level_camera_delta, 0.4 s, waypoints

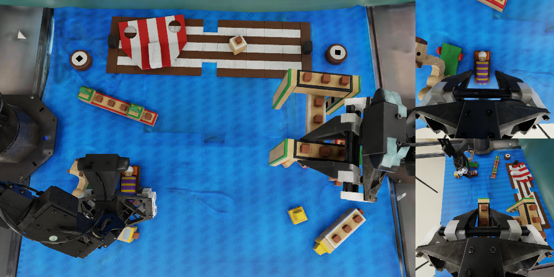R 171 474 78, -73 67 11, 13 -1 99, 31. L -175 658 13, 4 93 36, 100 -5 1, 62. Camera 678, 0 98 20, 100 0 0

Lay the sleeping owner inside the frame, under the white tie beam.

R500500500500500500469 L493508510504500503496
